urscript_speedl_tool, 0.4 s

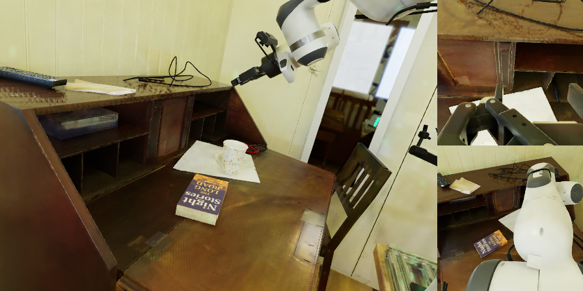R 88 116 1008, -72 61 33, 41 0 91, 75. Camera 410, 6 34 94, 98 -19 0

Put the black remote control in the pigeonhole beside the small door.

speedl(in_tool([0.066, -0.115, 0.086, 0.08, -0.08, -0.09]), a=5)
rq_move(38)
